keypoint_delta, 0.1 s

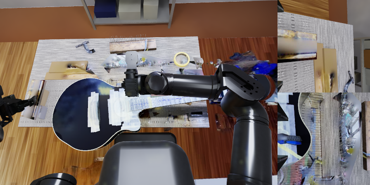R -49 732 279, -1 95 31, 100 0 2, 63. L -619 776 248, 5 70 71, 100 0 -7, 107. Camera 901, -4 95 31, 100 4 0

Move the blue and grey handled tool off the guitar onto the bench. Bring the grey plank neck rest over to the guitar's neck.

R500521502505499500496499499 L500521500500501500500501499
